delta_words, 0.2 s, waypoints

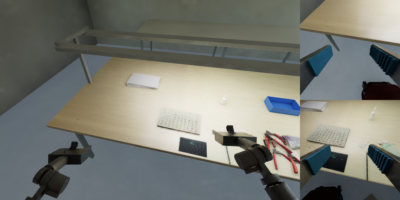R 388 659 461, 2 66 75, 100 2 -4, 74. L -380 721 409, -1 68 74, 100 1 0, 74. Base. Camera 864, 0 67 74, 100 1 0

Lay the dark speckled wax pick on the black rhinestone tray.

R left 1 tipaway 0 L right 0 tipaway 0 B510497509
